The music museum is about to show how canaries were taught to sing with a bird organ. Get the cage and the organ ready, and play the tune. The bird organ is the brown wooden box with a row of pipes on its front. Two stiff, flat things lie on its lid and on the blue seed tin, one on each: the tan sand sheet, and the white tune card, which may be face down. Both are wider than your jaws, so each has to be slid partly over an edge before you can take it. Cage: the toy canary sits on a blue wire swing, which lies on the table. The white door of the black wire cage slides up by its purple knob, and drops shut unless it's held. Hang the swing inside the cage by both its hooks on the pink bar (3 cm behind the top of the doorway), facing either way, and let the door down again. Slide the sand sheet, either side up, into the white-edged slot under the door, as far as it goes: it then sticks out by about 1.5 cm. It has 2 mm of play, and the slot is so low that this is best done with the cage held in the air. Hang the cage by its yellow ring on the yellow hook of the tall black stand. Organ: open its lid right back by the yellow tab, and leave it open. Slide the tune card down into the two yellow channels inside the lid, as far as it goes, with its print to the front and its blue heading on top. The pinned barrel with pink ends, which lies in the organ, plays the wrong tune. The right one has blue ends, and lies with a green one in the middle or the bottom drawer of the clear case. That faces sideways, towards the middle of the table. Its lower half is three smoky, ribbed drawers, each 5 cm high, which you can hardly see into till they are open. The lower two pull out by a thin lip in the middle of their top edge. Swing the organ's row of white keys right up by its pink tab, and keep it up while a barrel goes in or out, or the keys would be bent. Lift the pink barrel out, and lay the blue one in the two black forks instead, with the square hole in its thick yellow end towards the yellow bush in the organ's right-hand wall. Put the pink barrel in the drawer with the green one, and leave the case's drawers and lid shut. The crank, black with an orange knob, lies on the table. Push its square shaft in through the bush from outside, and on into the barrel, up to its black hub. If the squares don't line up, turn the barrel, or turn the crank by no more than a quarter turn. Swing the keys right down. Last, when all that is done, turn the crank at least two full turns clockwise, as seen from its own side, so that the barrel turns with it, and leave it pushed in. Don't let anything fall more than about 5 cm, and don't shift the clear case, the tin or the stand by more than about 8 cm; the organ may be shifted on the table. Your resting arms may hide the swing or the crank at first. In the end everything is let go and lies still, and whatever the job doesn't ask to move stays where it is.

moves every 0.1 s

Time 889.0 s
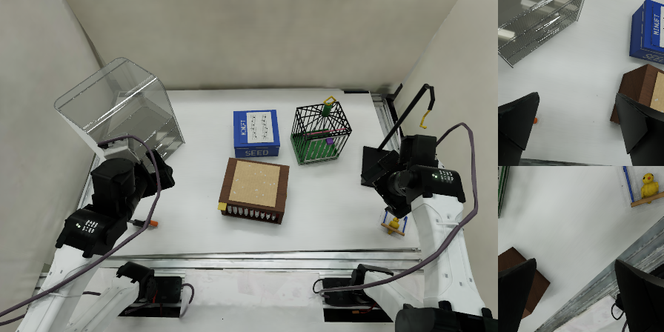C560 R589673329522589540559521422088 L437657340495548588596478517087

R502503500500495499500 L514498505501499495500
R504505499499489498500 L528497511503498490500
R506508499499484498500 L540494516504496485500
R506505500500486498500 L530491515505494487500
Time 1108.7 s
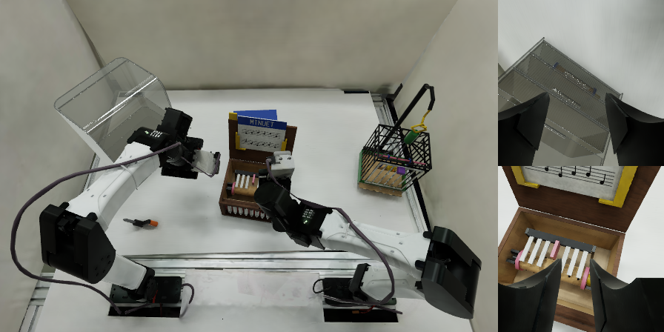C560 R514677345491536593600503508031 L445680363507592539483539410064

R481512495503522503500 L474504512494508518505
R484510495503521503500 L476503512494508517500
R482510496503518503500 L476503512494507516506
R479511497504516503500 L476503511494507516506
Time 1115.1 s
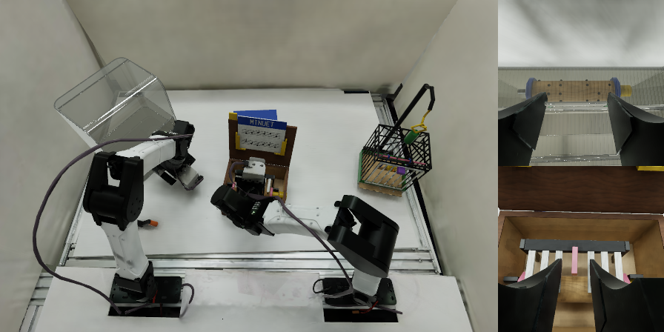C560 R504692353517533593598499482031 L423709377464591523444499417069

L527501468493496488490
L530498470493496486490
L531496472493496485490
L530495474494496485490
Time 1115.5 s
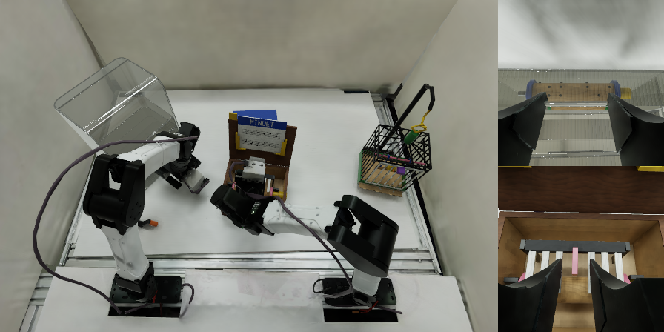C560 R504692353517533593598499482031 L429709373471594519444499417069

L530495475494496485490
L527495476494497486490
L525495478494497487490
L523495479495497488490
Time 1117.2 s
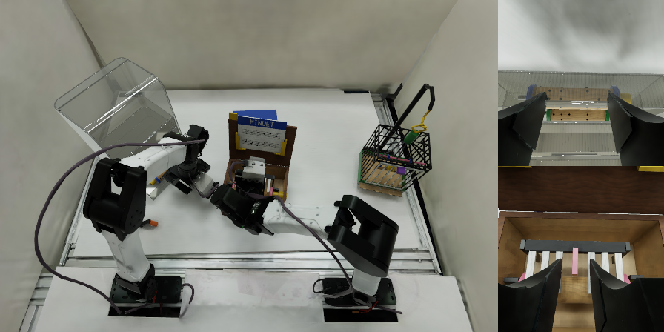C560 R504692353517534593598499482031 L439709366481597512445500417069

L505501495499500497490
L502501497
hold
hold
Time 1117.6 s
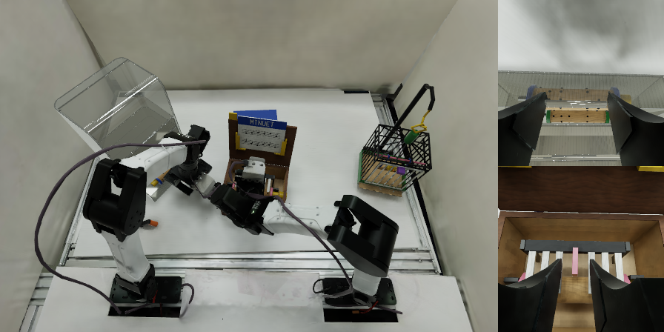C560 R504692353517534593598499482031 L441709365483598511445500417069

L498501500
L498501500
L497501500
L497501500
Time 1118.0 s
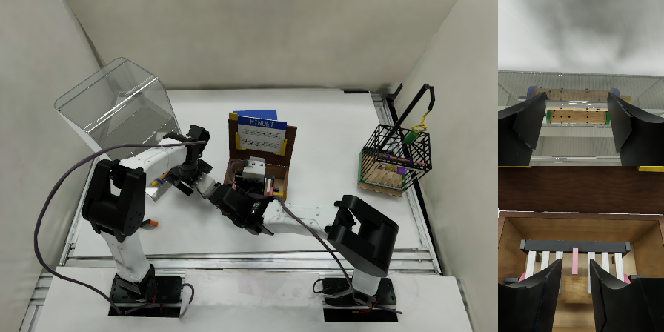C560 R504692353517534593598499482031 L441709364484598511445501417069

L497501501
L498501501
hold
R499498500499501501470 L499498501500500500520
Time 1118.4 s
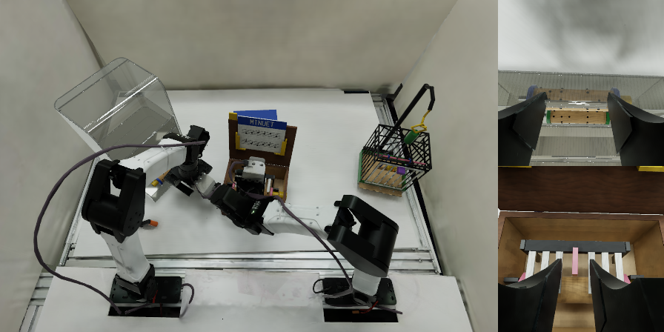C560 R504692353517534593598499482026 L441709364484598512445501417069

R499497500499501502470 L500496501501500500520
R499497500499501502479 L500496501501500500519
R499497501500501503495 L498493504
R499500499499501502495 L495491505502500503500
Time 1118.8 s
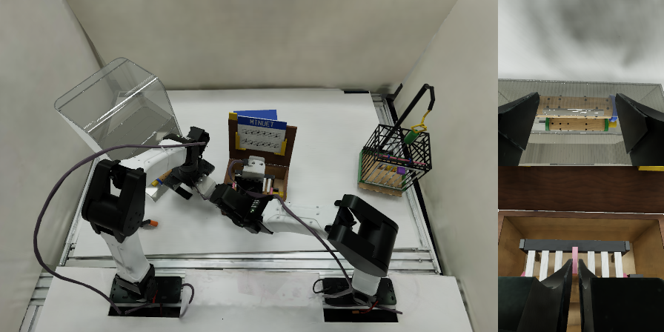C560 R504692353518535592598498482006 L442710363488599509444501417087

R500503497498500501495 L494491503502500504500
R501498496491500503495 L496476505503499503500
R503494495485499505495 L499461507504498503500
R502493494485499505495 L499459509505498502500
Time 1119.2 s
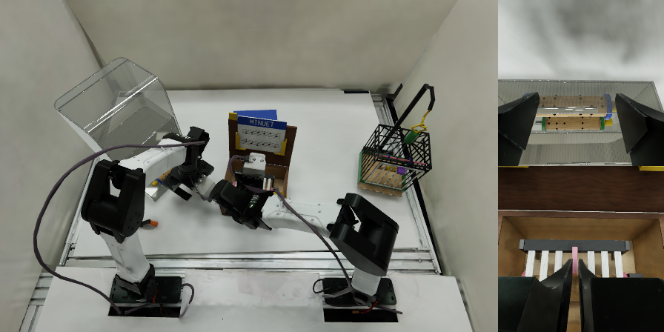C560 R504692353517542589598499481006 L442708361487599507445498416087

R502500493482499504495 L496459514509490499500
R502505493480499503495 L490466512510483497500
R502503494478499503495 L486478508509478495494
R502502494476499503495 L485485508509475494494
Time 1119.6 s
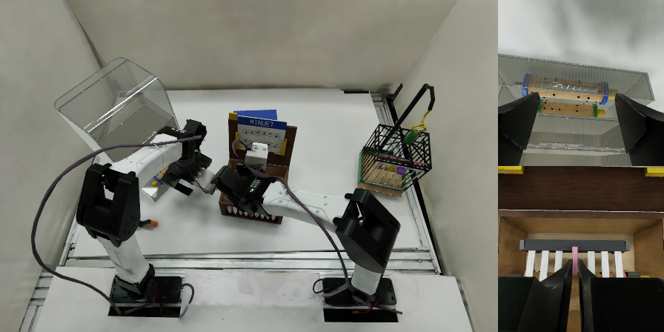C560 R504692354515557581598499482006 L441702362490599509457504410084

R502502493476499503495 L485485509510474493491
R502501493476499503495 L487485509510474493495
R501500498479499503495 L488485509510474493493
R500498503482499504495 L488486509510474493500
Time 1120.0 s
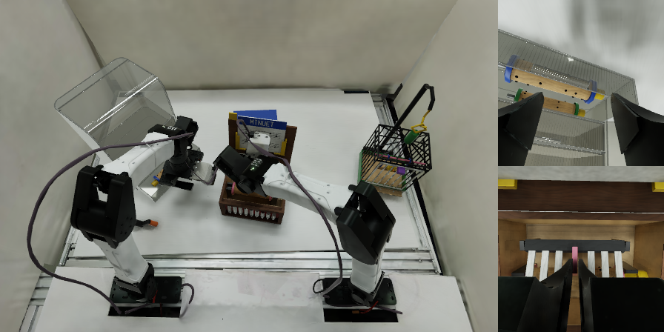C560 R505691355513574567598499482006 L438701361494599511480509402076

R500498501488499503495 L488487509510473493493
R499499499494499502495 L488487508510473493495
R499499499 L488487508510473492493
L487488508510474492500
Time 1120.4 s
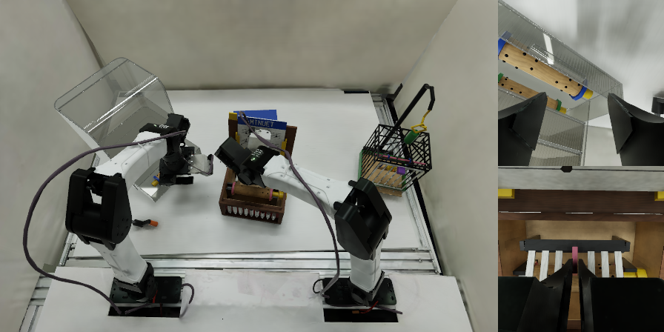C560 R505691356512578561598499482006 L435700360499599513505513401068

L487488508510474492493
L487488509510474493495
L488488509510474493493
L488488509510474493500
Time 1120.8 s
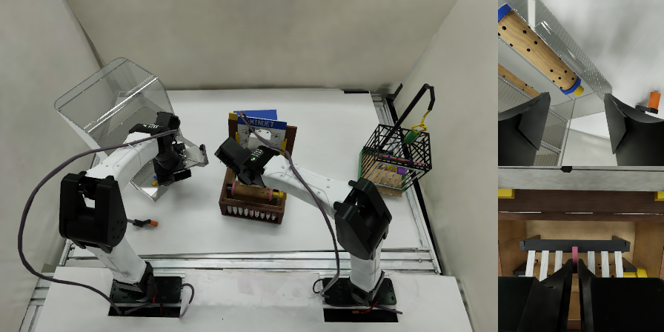C560 R505691356512578561598499482006 L432699359502599517529515406061

L487489509510473493493
L487488509510473493495
L487488510510473493493
L487488510510474493500
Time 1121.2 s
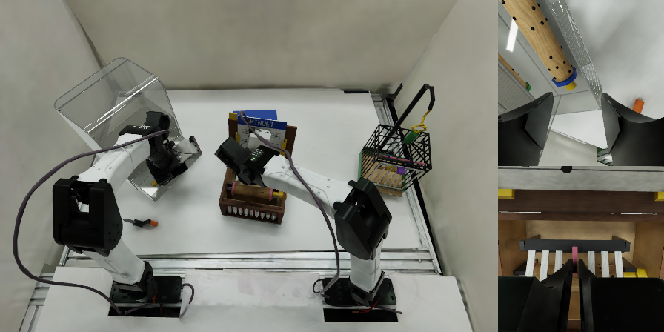C560 R505691356512578561598499482006 L429698358505598521553515416053

L486488511511474493493
L486488511511474493500
L489489512510480495500
L491490511508484497500
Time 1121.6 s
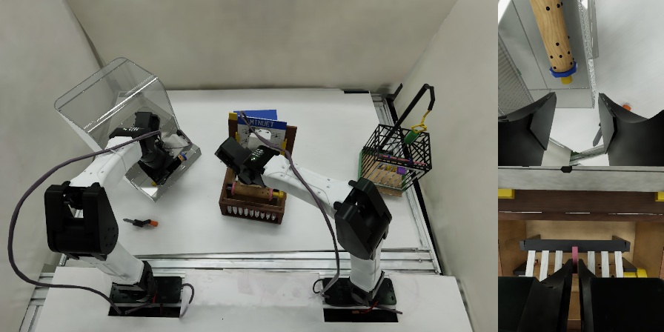C560 R505691356512578561598500482006 L427697358506597525570514430048

L492492509506488498500
L490494506505488499500
L489494506505490500500
L490493508505492501500
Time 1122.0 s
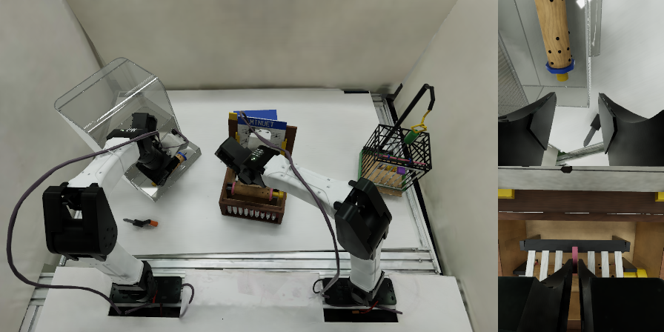C560 R505691356511578561598500482006 L426698356507597525577511437048

L492491511506495501500
L493491511506497502500
L493491512506498502500
L493491512506498502500
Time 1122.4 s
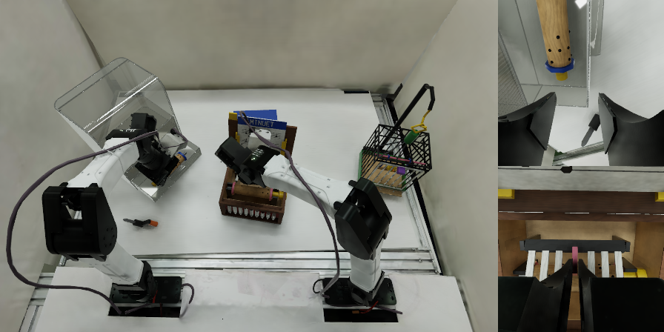C560 R505691356511578561598500482006 L426698356507597525578510438048

L493491511506498502500
L494492510505498502500
L496493508504499502500
L497495506503500502500
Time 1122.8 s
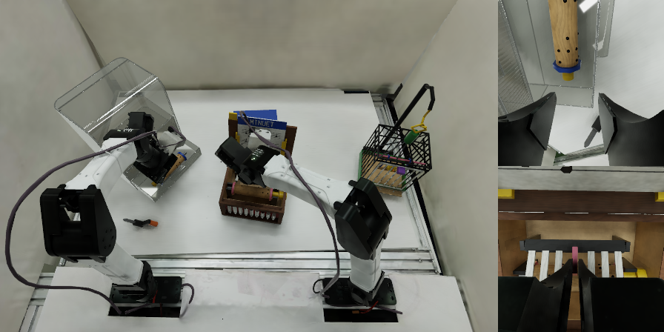C560 R505691356511578561598500482006 L425697358506596528579513440048

L498497505
L499497504
L500497503
L500498502
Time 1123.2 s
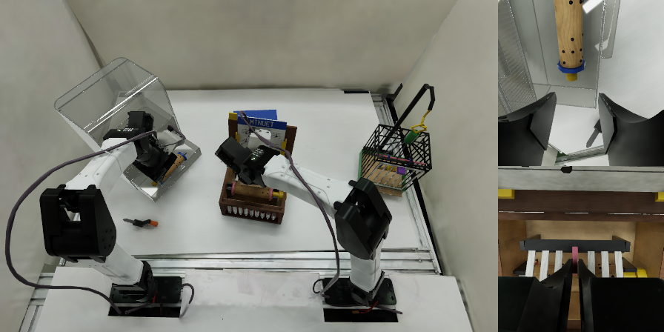C560 R505691356511578561598500482006 L424696359505595530579515441048

hold
hold
hold
R500499500500500500514 L501513507499500501492
R501500500500500500506 L502526514499500503492
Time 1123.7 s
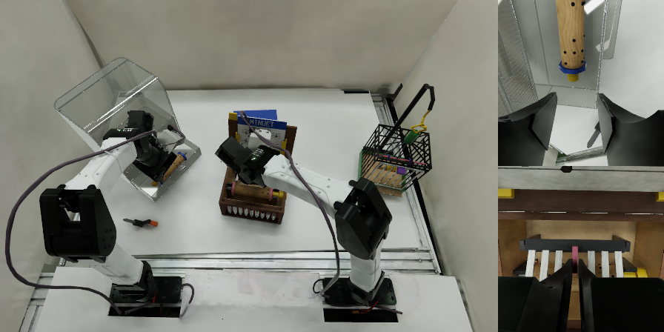C560 R504691355510580560599500483011 L424696360504595531579516441043

R501499500500500500505 L502531516498500503494
R504497504502502498500 L501537517498500503500
R506496505503502497500 L502537515
R504482499506503499500 L504532512
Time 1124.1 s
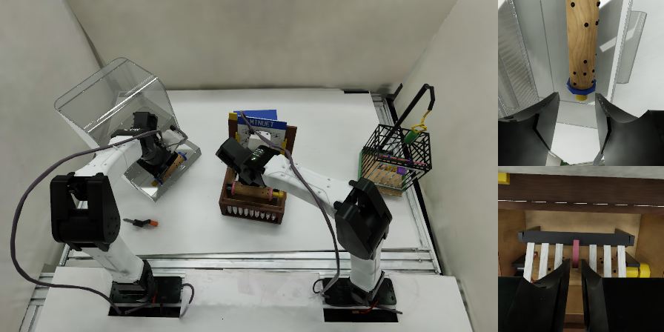C560 R504692353509582557599500484012 L423703365501595532579518442040

R502468493508504501500 L505531507
R501466493509505501500 L505527501497501500500
R501467493512506500500 L505528498496500500500
R502474495514506499500 L505532495495500500500
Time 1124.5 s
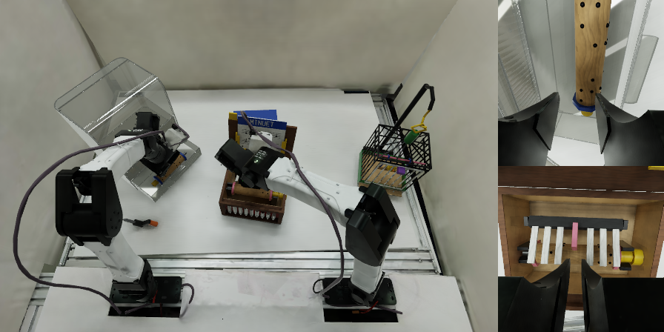C560 R504686349508580559599502484012 L423706369501594535579520442040

R499482498521507499505 L505537493493500500500
R496486499528508500505 L505539491492500500500
R496495496532508500512 L504535489492500500500
R493497497535508501509 L503531487492500500500
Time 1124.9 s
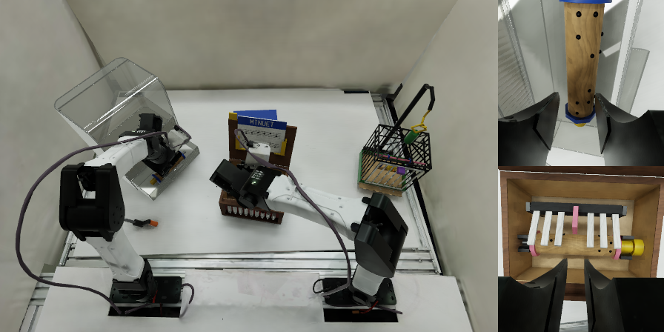C560 R503687343509570570599502485021 L424710370501594534579520442040

R494507500532508499520 L503528486493500500500
R496514502529507498515 L502524486493500500500
R497513506524507499510 L502522486493500500500
R499509508517506498500 L502521486493500500460
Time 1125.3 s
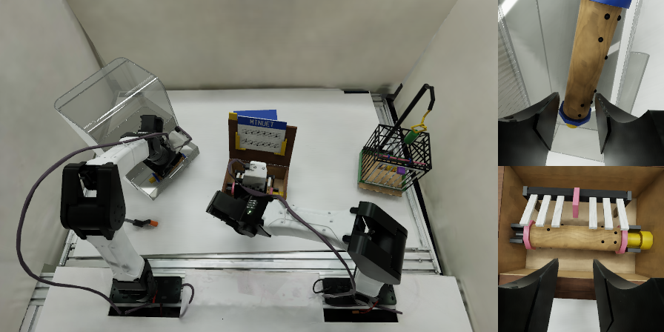C560 R502693338511557582599501485038 L424711370501594534579520441037

R499504509511505498500 L502521486493500500460
R502501517510504497500 L502520487493500500467
R505500524510504496500 L502520487493500500467
R507502529510504496500 L503514488495500498467
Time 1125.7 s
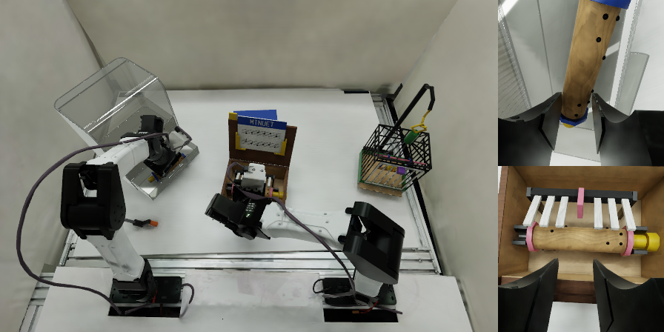C560 R501693340510554583599503486038 L423711370501594534579521442034

R509503530510504495500 L503509490497500498490
R509506529509504495500 L503509490497500497490
R508508526508504495500 L504509489496500497490
R507508520507503495500 L504509489496500497490
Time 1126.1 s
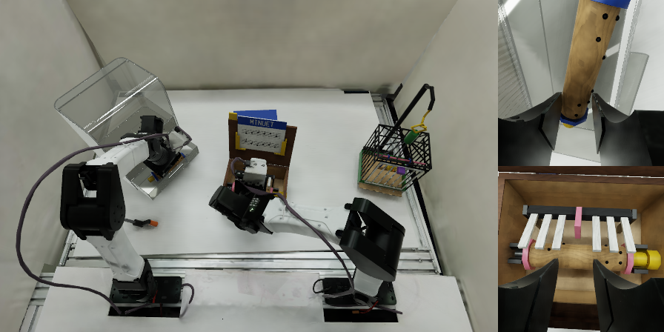C560 R502695345511552584599502486038 L423711370500594535579521442034

R508507514506504494500 L504509489496500497490
R506490515506503496500 L504509489496500497490
R504475518506503498500 L504509489496500497490
R504474518507504499500 L504509489495500497490
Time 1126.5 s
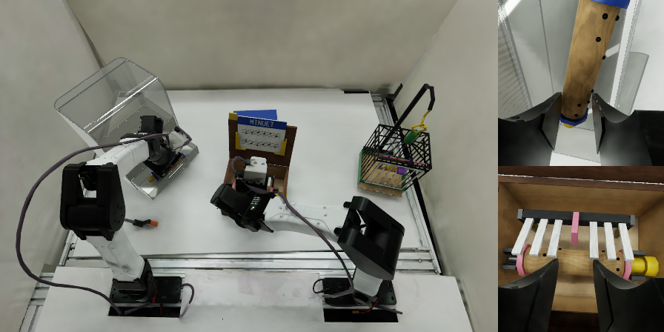C560 R503695347512552585599500486038 L423711370500594535579521442034

R502469520507504500500 L504509489495500497490
R502467520507503501500 L504509489495500497490
R500473524506503500500 L505509489495500497490
R498479529506503501500 L505509489495500497490
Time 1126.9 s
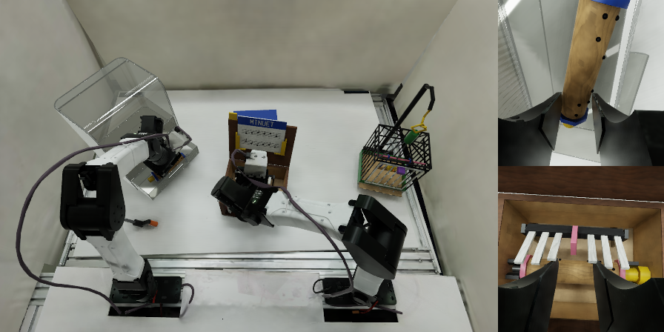C560 R504691350513551585599499486038 L423711370500594535579521442034

R499480531507504501500 L504509489495500497490
R499483531507504502500 L504509489495500497490
R499486526507504502500 L504509489495500497490
R498489520506504501500 L504509489495500497490
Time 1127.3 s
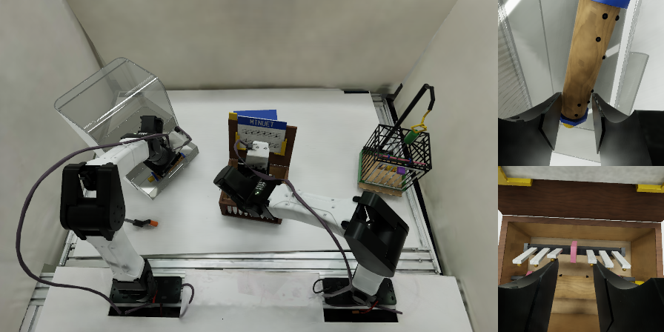C560 R505688355513551585599500485038 L423711370500594535579521442034

R499491516506504501500 L504509489495500497490
R499492513506505500500 L504509489495500497490
R499485500506506501500 L505509489495500497490
R499478489507506502500 L504509489495500497490
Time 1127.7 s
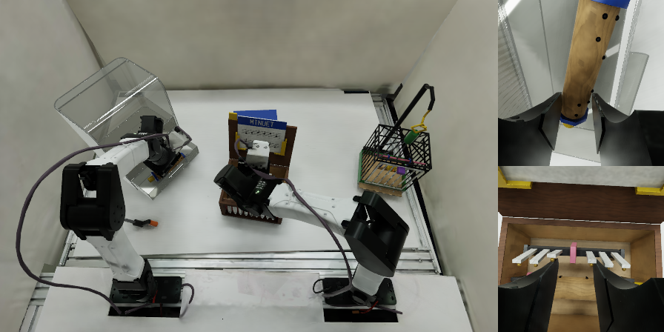C560 R505688355513551585599500485038 L423711370500594535579521442034

R500477489507507502500 L504509489495500497490
R501477483506506501500 L504509489495500497490
R503477483504506500500 L504509489495500497490
R505479486504506500500 L504509489495500497490
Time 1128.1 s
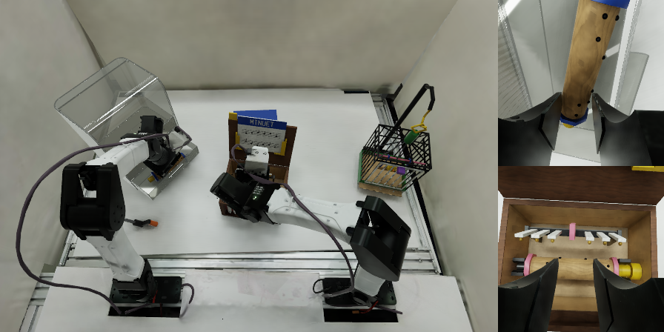C560 R505687348513554583599499485038 L423711370500594535579521442034

R502476490503505500500 L504509489495500497490
R500475496502505501500 L504509489495500497490
R497473499502504502500 L505509489495500497490
R495475500502503502500 L504509489495500497490
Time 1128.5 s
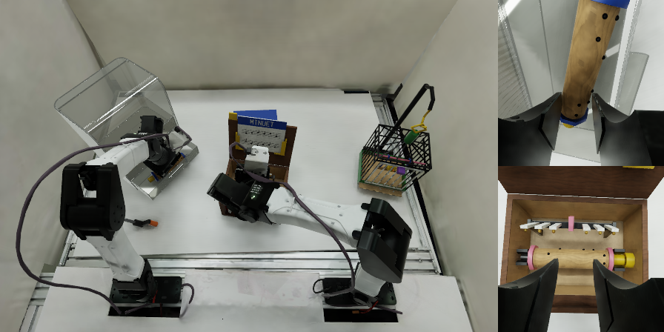C560 R504682345514556582599499484038 L423711370500594535579521442034

R495481498501503502500 L505509489495500497490
R495483498500502501500 L504509489495500497490
R494483498500502502500 L504509489495500497490
R494485499500502501500 L504509489495500497490
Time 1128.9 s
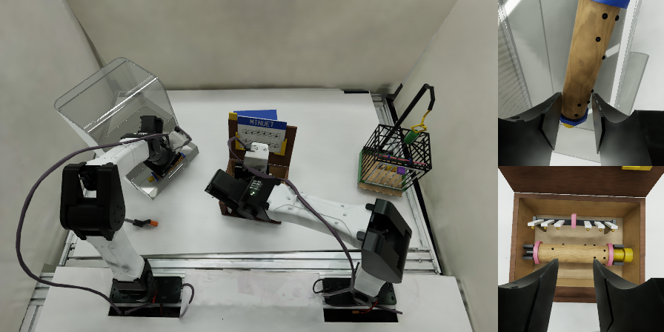C560 R504679344513559580599499484038 L423711370500594535579521442034

R495489500 L504509489495500497490
R496492501502502500500 L504509489495500497490
R496495503503502500500 L504509489495500497490
R496496503504502500500 L504509489495500497490
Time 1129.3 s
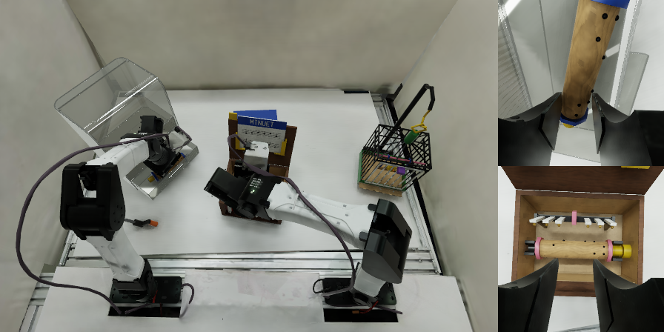C560 R503678343513561578599499484038 L423711370500594535579521442034

R496495504504503500500 L505509489495500497490
R496495505504503500500 L504509489495500497490
R496495505504503500500 L504509489495500497490
R498498506504502499500 L504509489495500497490
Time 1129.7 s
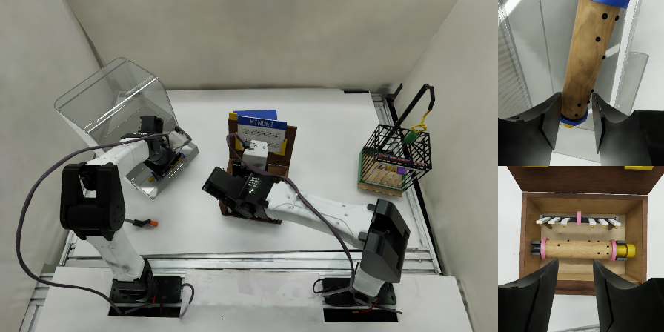C560 R502676343512560579599501483038 L423711370500594535579521442034

R501500504503502498500 L504509489495500497490
R502500503503501498500 L505509489495500497490
R502499502 L504509489495500497490
L504509489495500497490
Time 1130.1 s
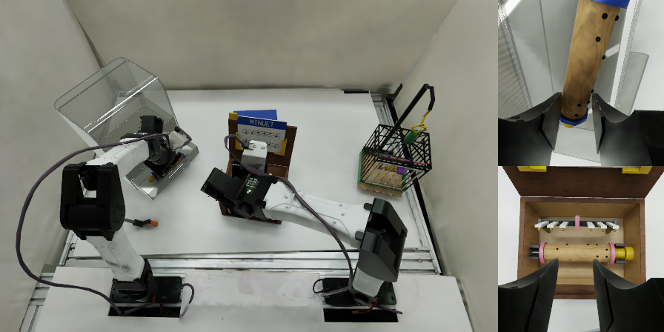C560 R502676344515558580598500482038 L423711370500594535579521442034

L504509489495500497490
L505509489495500497490
L505509489495500497490
R500515503503499498500 L504499495497502499490
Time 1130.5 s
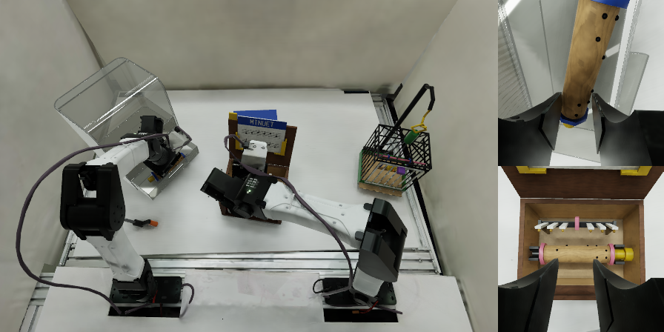C560 R502676344515557581598500482038 L423711370500594535579521442034

R500530507506499494500 L503488501499504502490
R501530506505499494500 L503488501499504502490
R500528507506499495500 L510488498498502498490
R499522508507499497500 L516487495497501494490
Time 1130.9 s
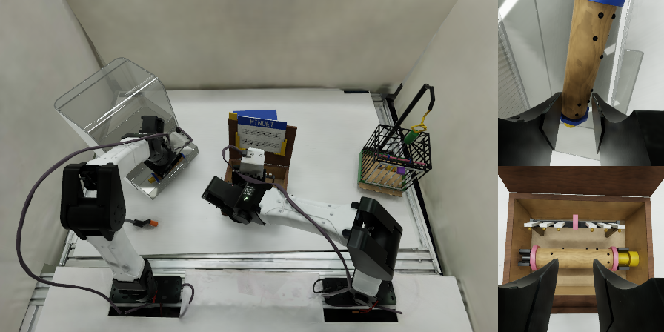C560 R503685345517553583598497482038 L424711369500594533578521441033

R501516505506499497500 L520488493496501492490
R501511503503498497500 L523488491496501490490
R502509508502499498500 L525488491496501489490
R505511514502500498500 L526488490496502489490
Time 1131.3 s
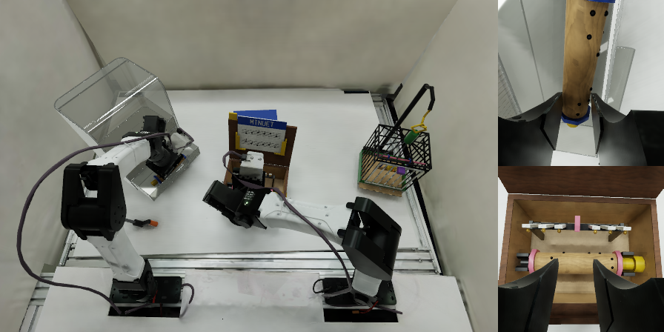C560 R502687346516549586598497483038 L426711367503596529579516441032

R507514516502501498500 L523487493497502490490
R508516517502501497500 L519487495498502492490
R509518517502501497500 L516487497499502493490
R510519515501501496500 L515488498500502494490
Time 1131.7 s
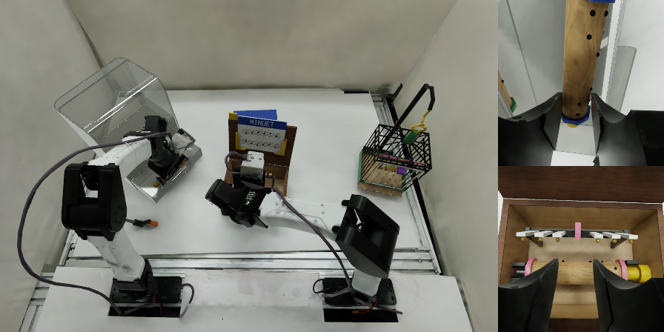C560 R503691350517547587598497482038 L428711366505596527579512440032

R510515511500500496500 L507493500498503494490
R508511507499500496500 L500499502496504494490
R504495510500499500500 L495499504497502494490
R499480515501498503500 L491499506498500495490
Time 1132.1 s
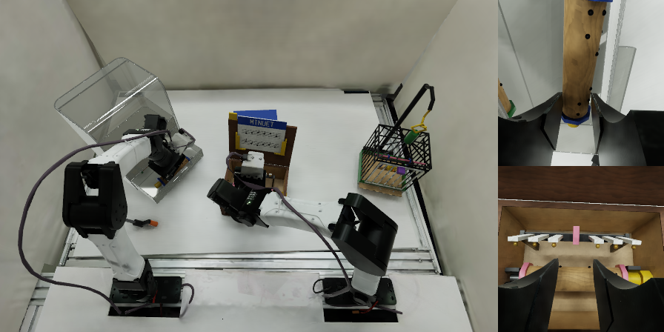C560 R504692351517546587598496483038 L429711365510597524579507439031

R500486520500499502500 L491499505500500497490
R500491522498499501500 L492499505
R499491523498499502500 L493500504
R498494522498498502500 L493500504
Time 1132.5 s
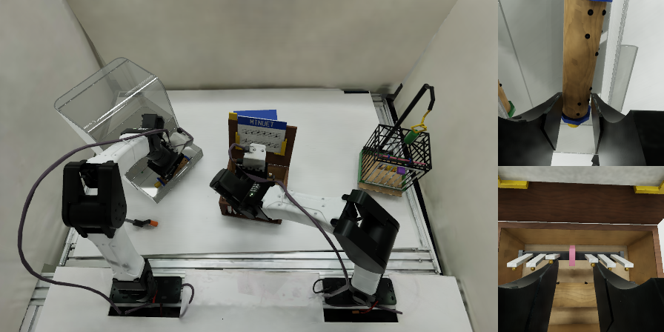C560 R506690357519546587598495481038 L429711366511596524580505440031

R498497516498498502500 L493500504
R497499512498498502500 L493500504
R498499511499500503500 L493500504
R500499511499501503500 L493499504
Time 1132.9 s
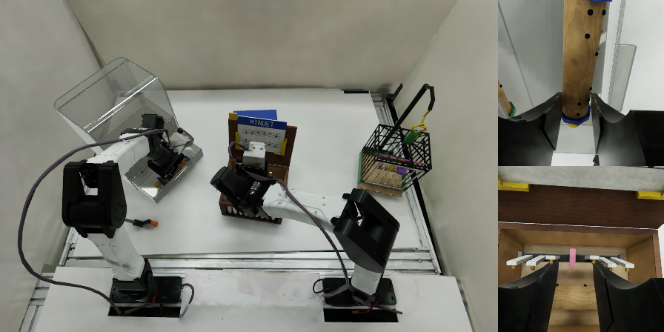C560 R506690357518546587598494483038 L429711366512596523579505438031

R499491498500502504500 L493499504
R499482485501502505500 L494500503
R499482485501502505500 L495499502
R501482477499502503500 L496500501
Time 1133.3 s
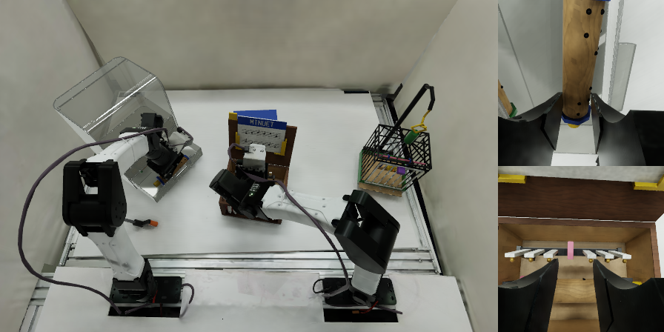C560 R506689354519547586598494482038 L428711367512596524578506438031

R502482473497501502500 L497500500
R503483478497501501500 L497500500
R501478483496501503500
R500474488496501504500
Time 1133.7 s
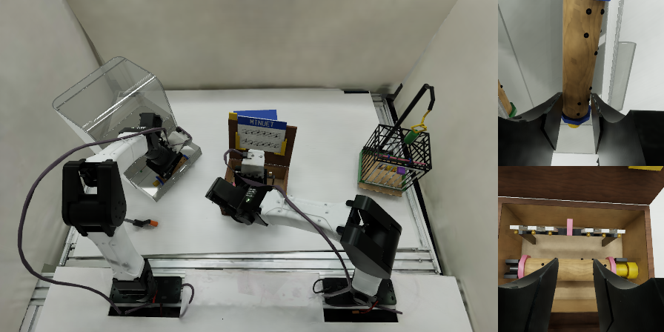C560 R505687348519549585598493482038 L428711367512596524579505438031

R498472491495501506500
R497474490495500506500
R497479490494499506500
R497483489494499505500
